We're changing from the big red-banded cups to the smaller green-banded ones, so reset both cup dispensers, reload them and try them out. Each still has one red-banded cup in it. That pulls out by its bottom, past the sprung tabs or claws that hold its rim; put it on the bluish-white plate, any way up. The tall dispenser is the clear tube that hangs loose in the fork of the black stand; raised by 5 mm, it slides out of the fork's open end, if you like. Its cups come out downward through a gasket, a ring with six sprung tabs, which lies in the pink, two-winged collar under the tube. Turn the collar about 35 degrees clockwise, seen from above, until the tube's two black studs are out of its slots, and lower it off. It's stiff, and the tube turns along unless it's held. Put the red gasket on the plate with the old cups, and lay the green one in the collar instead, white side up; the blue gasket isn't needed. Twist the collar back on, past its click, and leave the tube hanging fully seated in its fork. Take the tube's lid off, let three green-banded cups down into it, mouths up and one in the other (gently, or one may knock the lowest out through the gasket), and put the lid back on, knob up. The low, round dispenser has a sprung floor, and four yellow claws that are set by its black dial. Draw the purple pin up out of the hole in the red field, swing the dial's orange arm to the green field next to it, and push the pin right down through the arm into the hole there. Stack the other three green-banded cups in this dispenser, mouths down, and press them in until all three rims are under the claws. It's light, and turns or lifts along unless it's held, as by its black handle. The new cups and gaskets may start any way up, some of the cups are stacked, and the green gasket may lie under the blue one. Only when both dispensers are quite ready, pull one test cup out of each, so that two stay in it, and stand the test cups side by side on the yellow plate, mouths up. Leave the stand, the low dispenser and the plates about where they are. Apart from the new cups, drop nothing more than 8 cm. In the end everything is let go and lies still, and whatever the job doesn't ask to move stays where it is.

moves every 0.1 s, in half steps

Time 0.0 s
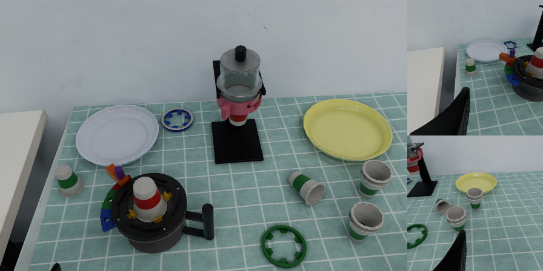C547 R588604296491530595600505508100 L440602296507527596599506491100

R469500507483480493495 L516500512484512509500
R439502512466460485495 L532498522466524519500
R410496521458444477486 L546490540460536525487
R397492527457438476488 L552482553461542529487
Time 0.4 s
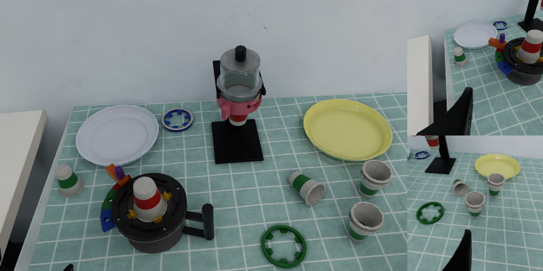C547 R578605298474549583596501530087 L445604299516548586597511476091

R387498535459436475483 L552490559464542526484
R422498526476458482487 L541492550477534515489
R416500528476456484494 L546498555476538511495
R400506535476452484487 L555504569474546510490
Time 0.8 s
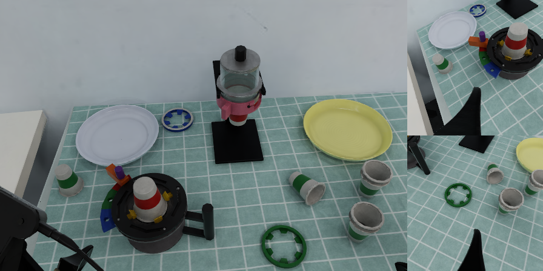C547 R565606302461565565586499552072 L451604306525563574589516456077

R374508545476442482488 L563506583473554508490
R360512549481442485483 L567510590480558504492
R355516553486444488488 L570512592485558500500
R353520553491448490489 L567514590493558496500
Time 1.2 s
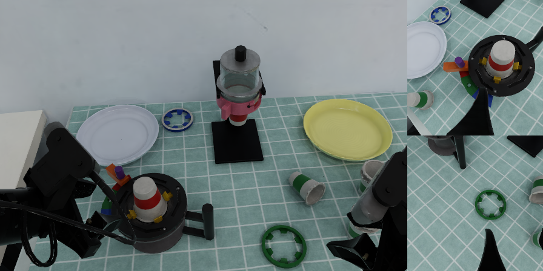C547 R540610311450578537561501579049 L463608322544575550566510426065

R353520553496450495494 L564514587500556492500
R355522553501454498500 L544506555502538493500
R356524550506456500500 L525498528502520493500
R364522548509460501500 L511494509501506496500
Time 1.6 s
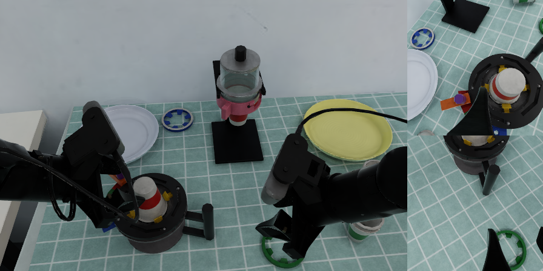C547 R516615320444579524539500592045 L469610331554574540551509414065

R372522546511462503500 L507494504
R416512528507474504500 L506494505
R457504511503486503500 L506494505
R484498501 L506496505
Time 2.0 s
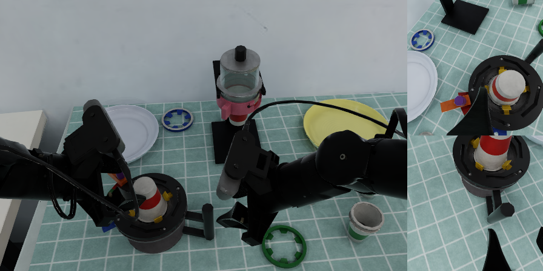C547 R504618324440578519527497596045 L470610331555573540551509414065

R492496500 L503498503
R494496500
R494496500
R496496499
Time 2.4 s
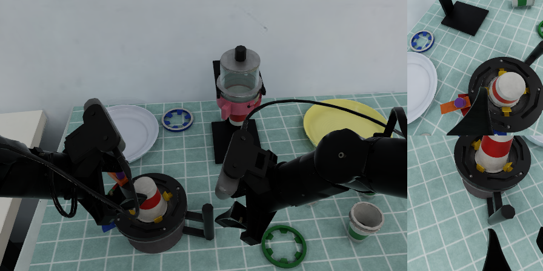C547 R503618324440578519526497596045 L470609331555573540551508414065

R496498499
hold
hold
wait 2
R483516507499498498500 L507514504494502500500
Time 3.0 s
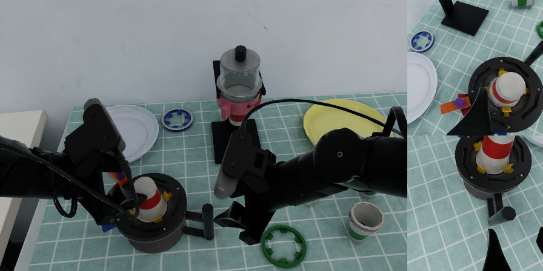C547 R503618324440578518526498597045 L470610331556573539550508414065

R467532516497496497500 L516530510489504499500
R465538515496494495500 L520540511485504500500
R469538509496494495500 L523542508485506500500
R478530505496494495500 L521534506489504499500
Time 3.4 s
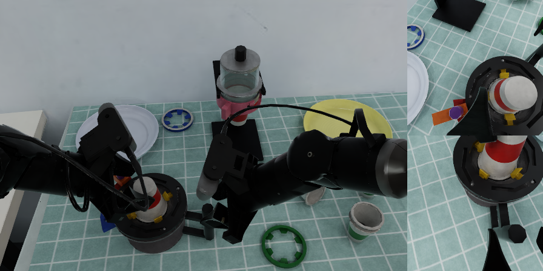C547 R497624326440579514523500597045 L473616333556576533548502413065

R484526503499494496500 L516526504492502500500
R492514502499496496487 L509514501496500501489
R498508501501498498487 L505506503498500501489
R501502502501500498493 L502502501498498501495
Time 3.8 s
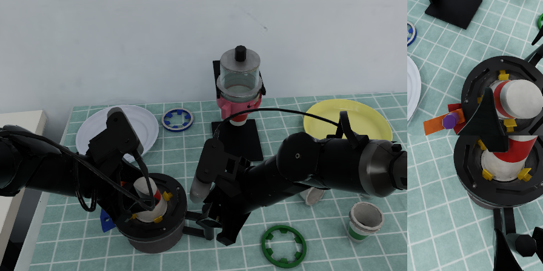C547 R495626326441580512521501598032 L474618334557577530547499412054

hold
hold
hold
R502500501502500499476 L500502500501500502475
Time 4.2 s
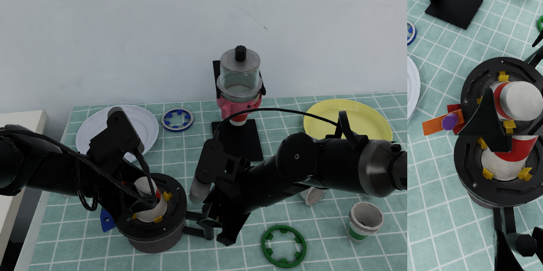C547 R495626327442580513521500598025 L474618334557576530548498412048

R502500501502500499476 L498502501501500502475
R501500502500500500489 L498502501501500502488
R501500502500500500490 L498502501501500502491
R501500502500500500490 L498500501501500502491
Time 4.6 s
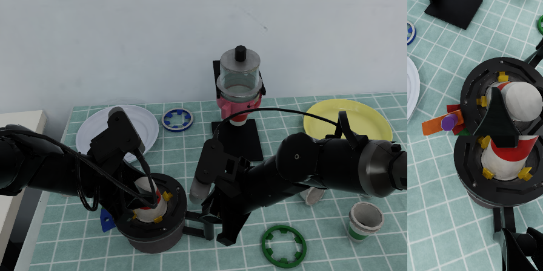C547 R495626327442580513521500598018 L474618334557577530548498412039

R501500502500500500490 L498500501501500502491
hold
hold
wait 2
L500486500
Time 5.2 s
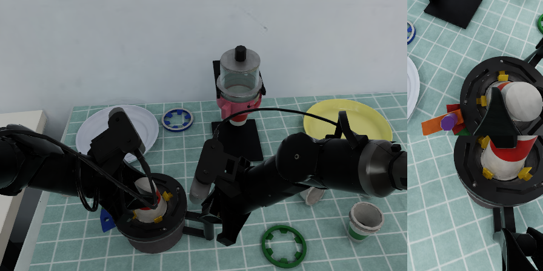C547 R495626327442580513521500598018 L474619333556577530548499412039

L500474500
L500464500
L502454499
L504446501
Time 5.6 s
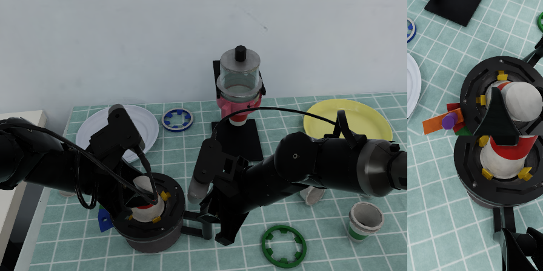C547 R494626326441580513520500598018 L474617333554579528548498412039

R504502499 L506438500505502494490
R506504498 L508442533500488487490
L507462558492472481490
L493482594487456479490
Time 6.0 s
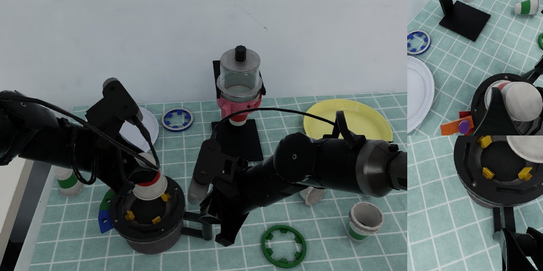C547 R495626326442580512520500598018 L475608340556575534555496417039

L481500615485448477490
L456514631489446485490
L435522641494446494490
L412530642499446502490
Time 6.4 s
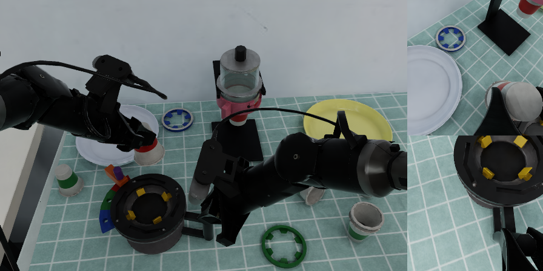C547 R495626326442580512520500598018 L470611358552574542573486434039

L396536639500448508490
L384540634504450513490
L379542629509452514490
L376542622513454515490
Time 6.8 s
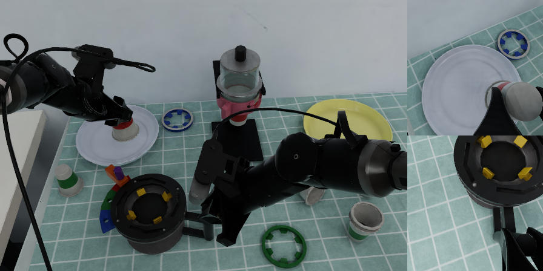C547 R495626326442580512520500598018 L451620383531577556591494459039

L376540615517456514490
L414522574513470509490
L453506537507484504490
L481494514504494501490
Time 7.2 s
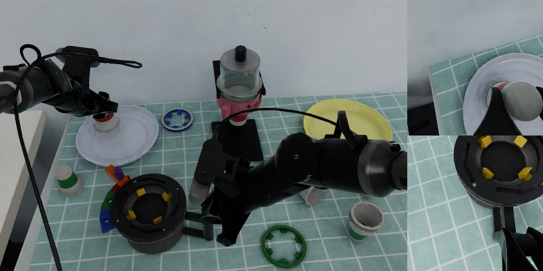C547 R495626326442580512520500598018 L439626394518576563596500473039

L492490509
L494490506
L494492506
L495492504
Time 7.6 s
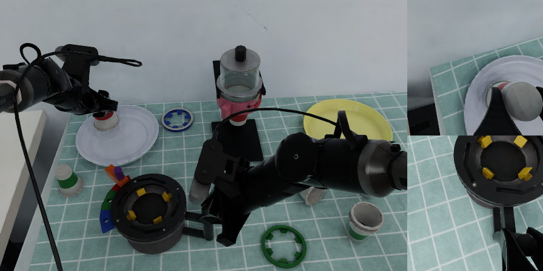C547 R495626326442580512520500598018 L439625395518575564596500473039

L495494504
L494496502
L496498501
hold
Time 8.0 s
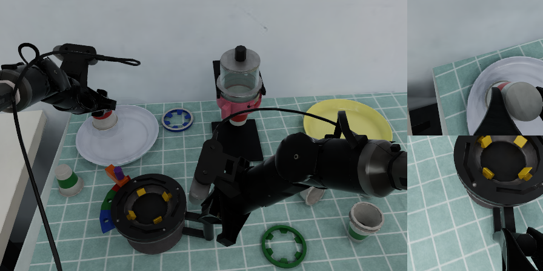C547 R495626326442580512520500598018 L438625395517575564597501474039

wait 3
L498514501498500499490
L494530502494502500490
L494538502494502500490
L498542499491502499490
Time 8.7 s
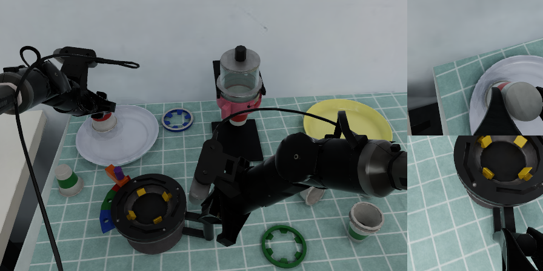C547 R495626326442580512520500598018 L436628396517575563597500474039

L501530496493502498516
L503518495496500499516
L505510494496500499510
L505508494
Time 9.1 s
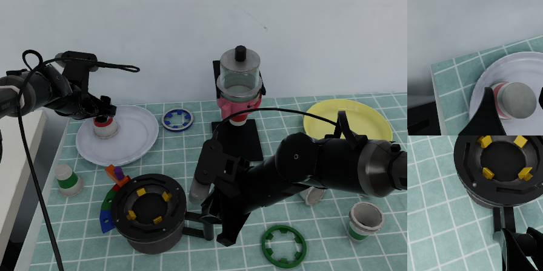C547 R495626326442580512520500598018 L436630396517576563597500474054

L505508494
L505508494
L505508494
L505508494
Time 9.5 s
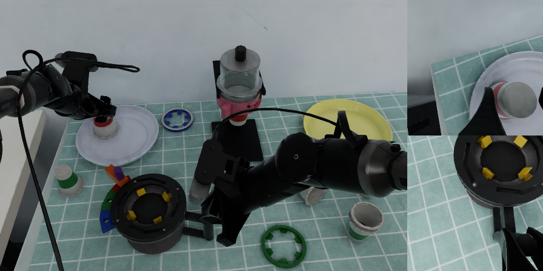C547 R495626326442580512520500598018 L436631396517576562597500474054

L505506496
L503506497
hold
hold
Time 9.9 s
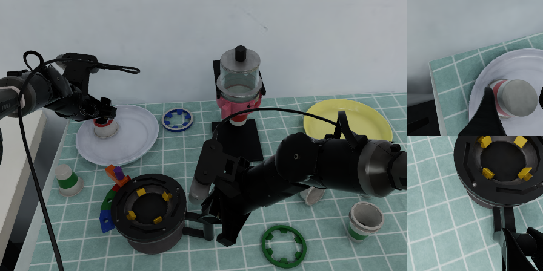C547 R495626326442580512520500598018 L436631395517577562597499474054

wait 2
L498490494
L496480489
L497456470500504500500
L498432453499506502500
L509418422495516506500
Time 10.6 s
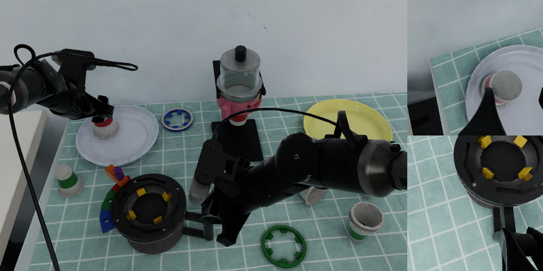C547 R495626326442580512520500598018 L437625390518578560596499472054

L519414398490526509500
L535428370485540513493
L545440354483548514493
L558464346486554515489
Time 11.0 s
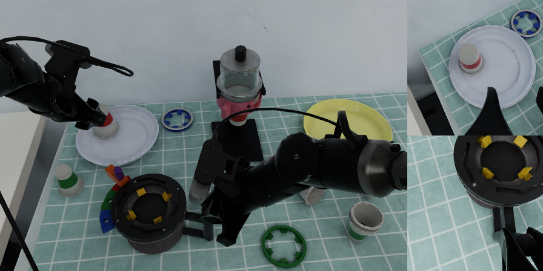C547 R495626326442580512520500598018 L442613373524583551590502455048

L568480345488556514492
L575508356489556512493
L580528367491558511500
L553524415494538508500
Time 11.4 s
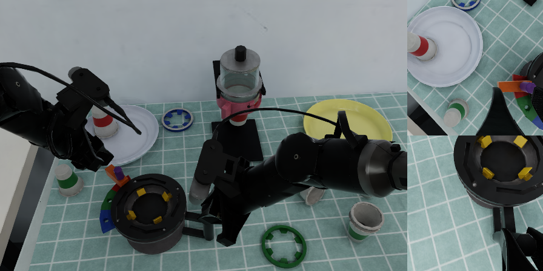C547 R495626326442580512520500598018 L453613349531588536571504429037

L526510456499520502500
L509498487
L503496495
L501496496
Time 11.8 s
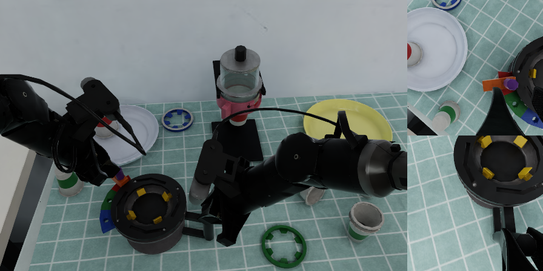C547 R495626326442580512520500598018 L456614344533589532563504423037

L501496496
hold
hold
hold
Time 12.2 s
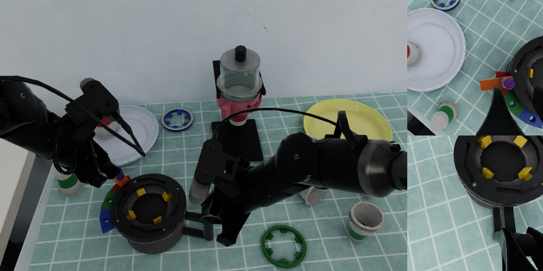C547 R495626326442580512520500598018 L457614343534589532563504423037

hold
hold
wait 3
L506516505496502501500
L509532508492502500500
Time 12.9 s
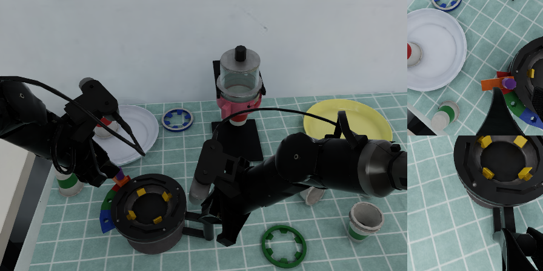C547 R495626326442580512520500598018 L457615344533589532564504423037

L514540510490504501500
L515542514488504502500
L515534516492504500500
L513526515494504500500
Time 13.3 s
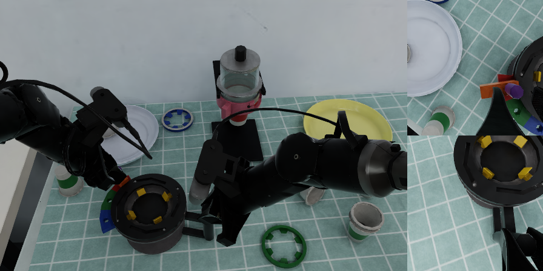C547 R495626326442580512520500598018 L458621345534590527563500422037

L509518510496504501491
L509510508498502501491
L506504506498502501495
L504504507
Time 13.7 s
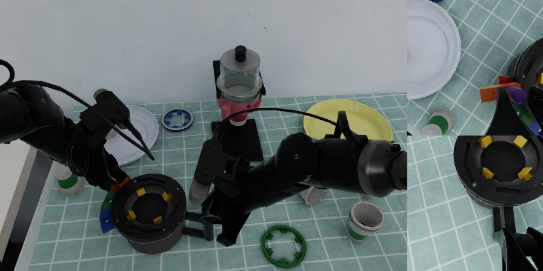C547 R495626326442580512520500598018 L458622345534591526562499422028

L504504507
L506506505
L504504501498502501480
L502502499498502501480
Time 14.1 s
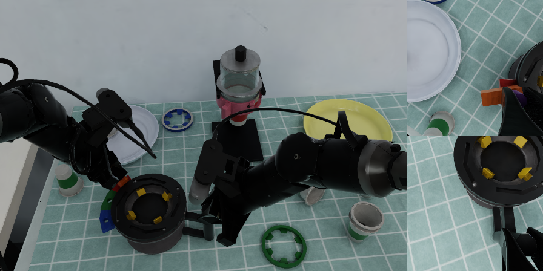C547 R495626326442580512520500598018 L459622346534591525562499421015

L500502500498500501492
L499502498498500501494
L499502498500500500494
L499502498500500500494
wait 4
L499492498
L499484498
L499476498
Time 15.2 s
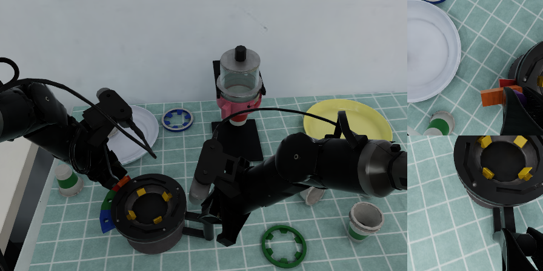C547 R495626326442580512520500598018 L459622346534591525562499421014

L500470500
L500472500
L500476500
L500482500
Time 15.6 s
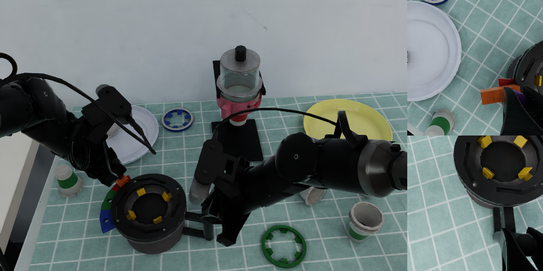C547 R495626326442580512520500598018 L459620346534591524562498421014

L500484500
L496484495
L492484488
L490490482
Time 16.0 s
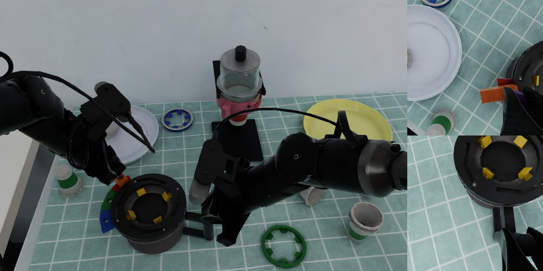C547 R495626326442580512520499598018 L459619346534591526561499421014

L486498475
L485502471
R501500504 L485504471
R504500507 L485504471
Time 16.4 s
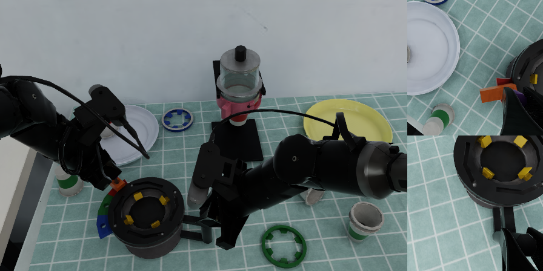C547 R494626325442581511518499598018 L458618343534590526561500421014

R505500509 L484506469
R505500511 L484506467
R505500509 L484506467
R505500509 L486506467
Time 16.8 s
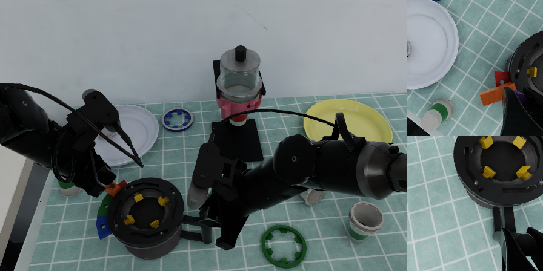C547 R494626325442581511518499598018 L456618340534590527562501421014

R505500509 L488506466
R505500509 L491506471
R505500509 L493506477
R502500508 L497506482
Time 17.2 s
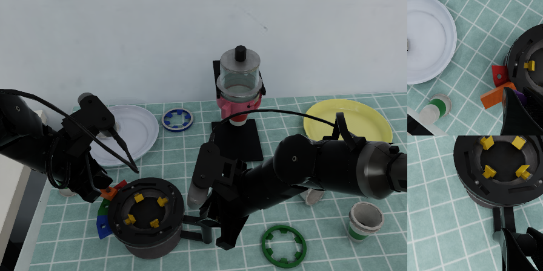C547 R495626325442581511518499598018 L455618338533590527562501421014

R502500508 L497508482
R502500506 L497506482
R502500506 L495508483
R502500506 L496506487
